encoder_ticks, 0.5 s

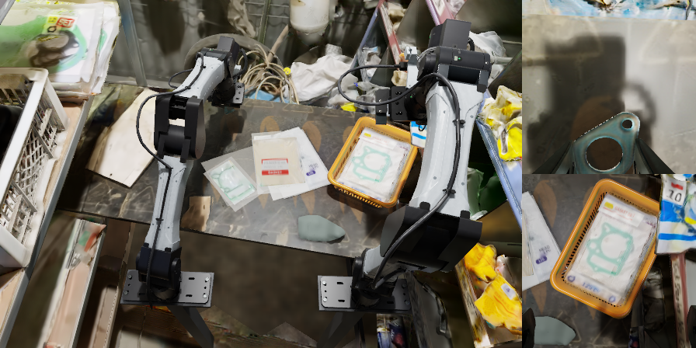R joints -13 78 99 -83 -5 -11, 281 -280 312, 47 -2 -88, -1 -100 2, 98. L joints -11 144 131 -59 -2 -5, 553 125 56, 32 -3 -95, -10 -100 0, 38. Camera -255 -11 883, 56 3 -83, 4 -100 -1
1902,2938,3174,1100,1991,1918,98,1923,3687,3542,1380,2030,1985,38

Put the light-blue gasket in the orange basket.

1902,2938,3174,1100,1991,1918,98,1926,3633,3538,1382,2019,1980,27
